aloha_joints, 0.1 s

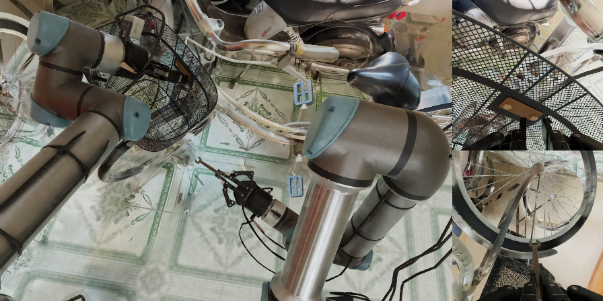R joints 72 -46 152 -138 21 -166, 429 -44 422, 58 79 19, -74 61 -27, 8. L joints 67 -83 102 -144 -123 -175, 577 46 688, 22 -69 -69, -67 -62 40, 22. Camera 57 -24 1304, 45 -4 -89, -6 -100 2
[1.171, -1.444, 1.786, -2.517, -2.150, -3.057, 0.25, 1.248, -0.810, 2.649, -2.401, 0.372, -2.889, 0.09]

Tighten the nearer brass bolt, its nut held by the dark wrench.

[1.158, -1.430, 1.790, -2.534, -2.145, -3.071, 0.25, 1.211, -0.829, 2.644, -2.601, 0.362, -3.116, 0.00]
